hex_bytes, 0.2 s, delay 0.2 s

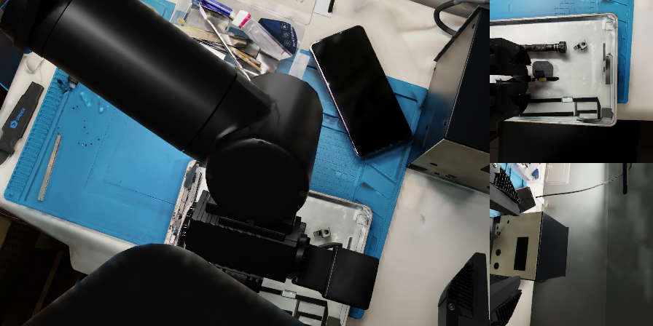R 265 627 32, 16 27 95, 99 -2 -16, 82. L -1 808 40, 0 100 0, -28 0 -96, 9. Camera 838, 0 98 18, 100 0 0

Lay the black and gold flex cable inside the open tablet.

800800800800800800000807803834800800800EF1
